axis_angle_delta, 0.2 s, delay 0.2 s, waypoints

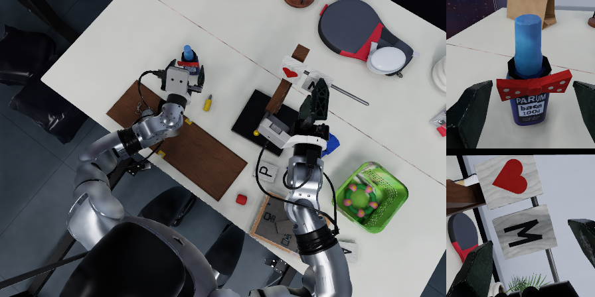R 421 -45 291, 89 45 2, -1 -1 100, 76. L 395 260 90, 90 41 -18, 40 -91 -6, 68. Camera 137 -44 833, 18 13 -98, 59 -81 0

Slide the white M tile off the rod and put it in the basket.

right position: 1.5 0.3 -0.4; rotation: -0.89 0.14 -0.44 0.9; gripper: 3.6
left position: 0.1 0.1 0.6; rotation: -0.28 -0.79 0.55 0.9; gripper: 6.9
